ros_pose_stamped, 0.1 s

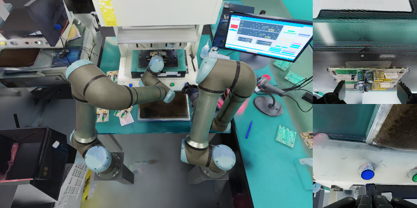R 517 -197 105, 89 16 -43, -17 99 1, 1. L 685 9 198, 79 -1 -61, 0 100 0, 80. Camera -185 1 1090, 49 2 -87, -1 -100 -2
right_pose: {position: {x: 0.5174, y: -0.1969, z: 0.1047}, orientation: {x: -0.070, y: 0.841, z: 0.049, w: 0.533}}
right_gripper: {position: 0.0008}
left_pose: {position: {x: 0.6854, y: 0.0089, z: 0.1978}, orientation: {x: 0.001, y: 0.898, z: -0.003, w: 0.440}}
left_gripper: {position: 0.0798}

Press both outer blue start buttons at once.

right_pose: {position: {x: 0.5172, y: -0.1971, z: 0.1047}, orientation: {x: -0.069, y: 0.842, z: 0.049, w: 0.533}}
right_gripper: {position: 0.0003}
left_pose: {position: {x: 0.6820, y: 0.0088, z: 0.2021}, orientation: {x: 0.001, y: 0.898, z: -0.002, w: 0.440}}
left_gripper: {position: 0.0806}
